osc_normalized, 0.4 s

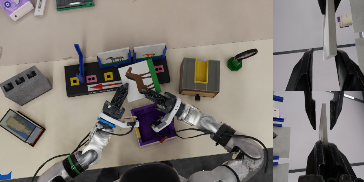R 291 -29 177, 48 83 26, -32 -11 94, 5. L 308 24 193, 81 -54 22, 33 11 -94, 28. Camera 70 17 958, 28 -3 -96, -11 -99 0

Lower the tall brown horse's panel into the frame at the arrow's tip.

[0.000, 0.000, 0.000, 0.000, 0.000, 0.000, 1.00, 0.019, -0.014, 0.008, 0.000, 0.000, 0.000, 0.39]
